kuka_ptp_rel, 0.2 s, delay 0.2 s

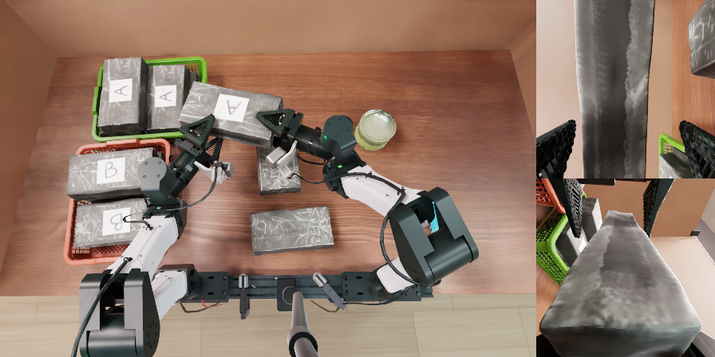R joints 27 97 47 50 -40 -90, 364 53 255, 40 92 -1, 1 1 100, 48. L joints 1 72 21 47 36 88, 352 167 239, 83 -55 -3, -7 -5 -100, 88. Camera 15 26 913, 31 2 -95, 0 -100 -2

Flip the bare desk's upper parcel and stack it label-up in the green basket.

R: PTP_REL {A1 0.00, A2 0.01, A3 0.00, A4 -0.10, A5 -0.02, A6 -0.02}
R: GRIP(5.2)
L: PTP_REL {A1 0.09, A2 0.75, A3 -0.07, A4 1.16, A5 0.39, A6 -0.29}
L: GRIP(47.9)
